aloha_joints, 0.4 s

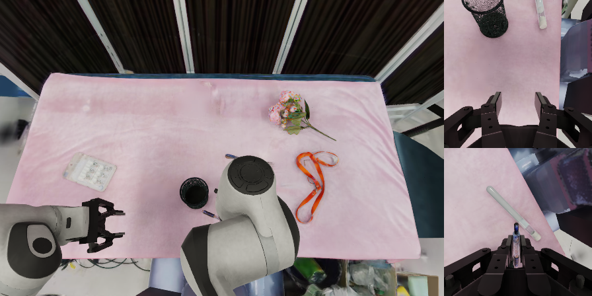R joints 13 -4 23 -140 11 131 94, 356 32 188, -14 6 -99, -92 36 15, 10. L joints -1 -21 33 -168 -24 143 80, 299 341 135, 15 -41 -90, -96 -27 -3, 46. Camera 303 38 867, 35 6 -93, 17 -99 -1
[-0.013, -0.360, 0.583, -2.939, -0.418, 2.504, 1.401, 0.54, 0.226, -0.062, 0.395, -2.444, 0.200, 2.294, 1.640, 0.11]

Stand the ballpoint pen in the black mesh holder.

[0.034, -0.330, 0.579, -2.885, -0.339, 2.440, 1.389, 0.54, 0.451, 0.621, 0.531, -1.541, -0.469, 1.385, 2.125, 0.00]
